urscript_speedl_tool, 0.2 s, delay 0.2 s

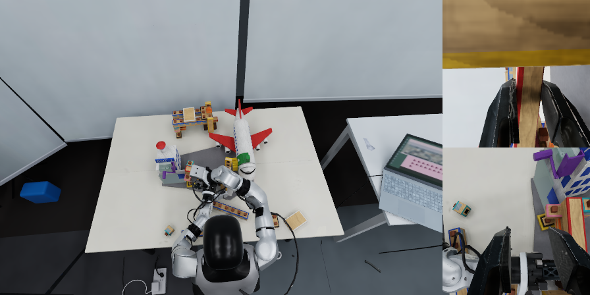R -132 930 395, -70 71 12, 18 1 98, 36. L -68 1057 482, 18 2 98, -5 100 -1, 22. Camera 1153, -2 85 52, 100 2 0

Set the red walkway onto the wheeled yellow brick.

speedl(in_tool([0.000, 0.000, 0.000, 0.00, 0.00, 0.00]), a=5) # right
rq_move(139) # right
speedl(in_tool([-0.002, 0.020, -0.001, -0.07, 0.00, -0.03]), a=5) # left
rq_move(232) # left
